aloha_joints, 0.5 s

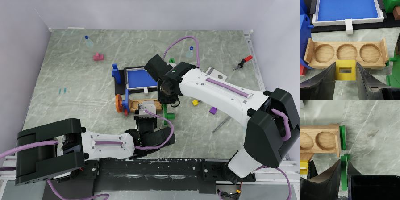R joints 44 105 77 -49 11 41, 268 -60 84, 30 2 -95, 3 -100 -2, 10. L joints -74 105 44 8 -70 -51, 237 20 60, 96 6 -28, 6 -100 0, 30. Camera 1 -1 720, 39 1 -92, 1 -100 0
[-1.300, 1.839, 0.768, 0.143, -1.217, -0.892, 0.34, 0.774, 1.838, 1.346, -0.854, 0.189, 0.714, 0.11]

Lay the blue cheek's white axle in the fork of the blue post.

[-1.300, 1.839, 0.768, 0.143, -1.217, -0.892, 0.00, 0.751, 1.908, 1.411, -0.864, 0.169, 0.668, 0.00]
